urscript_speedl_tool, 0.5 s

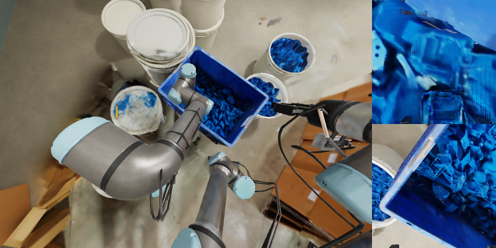R 366 381 122, 0 88 47, -100 -2 3, 87. L 19 770 290, 3 99 -11, -97 6 22, 66. Camera 1308, -1 99 13, 100 1 0

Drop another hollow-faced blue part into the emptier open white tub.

speedl(in_tool([0.000, 0.000, 0.000, 0.00, 0.00, 0.00]), a=5) # right
rq_move(2) # right
speedl(in_tool([0.000, -0.001, 0.014, 0.00, 0.00, 0.00]), a=5) # left
rq_move(62) # left
